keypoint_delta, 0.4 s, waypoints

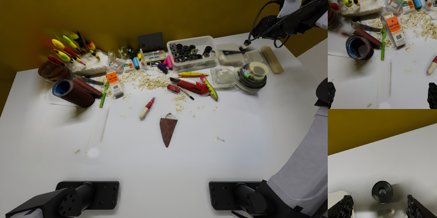R 452 292 492, 9 64 76, 99 1 -13, 55. L -292 78 118, 0 88 48, 100 0 0, 94. Camera 396, 0 94 34, 100 0 0

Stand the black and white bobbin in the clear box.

R506561521495494506504494505 L500500500
